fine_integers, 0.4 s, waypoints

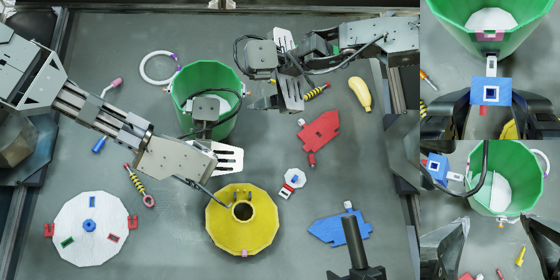R 59 -58 180, 10 63 -77, 96 14 25, 63. L -38 33 68, 50 1 -87, -2 -100 -2, 44. Camera -374 3 836, 44 2 -90, 3 -100 -1
5927,-5823,18004,-16578,-21036,-8521,6290,-3761,3255,6797,-30192,378,-8032,4396

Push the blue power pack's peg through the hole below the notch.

5929,-5807,18064,-16620,-20996,-8478,6340,-3561,3261,6997,-30224,401,-8019,0
